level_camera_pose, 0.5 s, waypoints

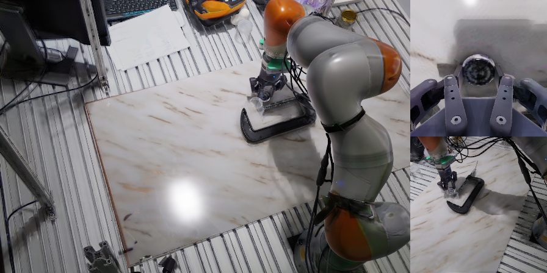R 342 1324 863, 2 99 -12, 99 0 14, 50. Camera 1339, 8 89 45, 100 -9 0
R585831466502599488599500514050

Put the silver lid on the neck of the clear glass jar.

R583816463498599488599500486011
